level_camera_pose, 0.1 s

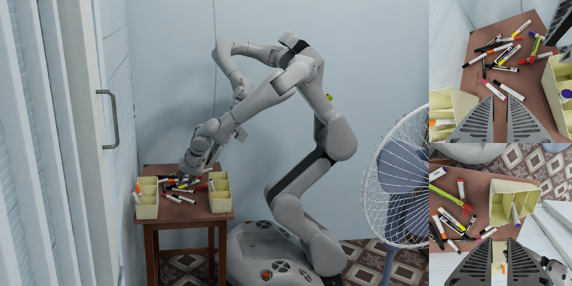R -23 685 1614, -46 86 -23, 25 -13 -96, 32. L -129 742 1549, -26 80 54, 95 30 1, 27. Camera 870, 0 34 94, 100 0 0
R494671654454586477525487404032 L468686637474580554595530501027

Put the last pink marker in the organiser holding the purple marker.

R489670657456587479522488403032 L467688638472579554596528509027
